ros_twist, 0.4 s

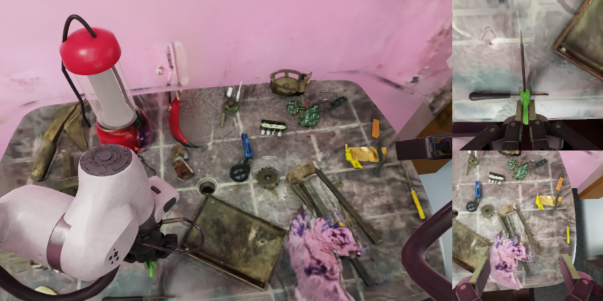R 351 -382 388, 46 1 -89, 2 -100 0, 91. L 293 96 103, -18 1 -98, 1 -100 -1, 11. Camera 110 -43 850, 50 -5 -86, -11 -99 0

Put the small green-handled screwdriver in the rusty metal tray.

right_twist: {linear: {x: 0.000, y: 0.000, z: 0.000}, angular: {x: 0.00, y: 0.00, z: 0.00}}
right_gripper: {position: 0.091}
left_twist: {linear: {x: 0.017, y: -0.139, z: -0.001}, angular: {x: 0.00, y: 0.01, z: 0.40}}
left_gripper: {position: 0.000}
